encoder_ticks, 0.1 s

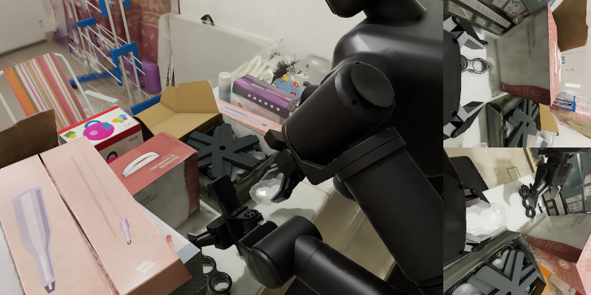R joints -4 -34 54 -141 -46 73 -31, 191 25 128, 32 48 -82, 84 -54 1, 66. L joints 56 17 2 -140 10 26 3, 250 224 131, 79 -13 -60, -17 -99 -1, 107. Camera -123 629 830, 48 -60 -64, -78 -62 0
2003,1664,2663,447,1528,2881,1701,66,2681,2237,2073,450,2161,2346,2079,107

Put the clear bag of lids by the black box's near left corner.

1977,1728,2763,576,1610,2802,1720,56,2681,2237,2073,450,2161,2346,2079,107
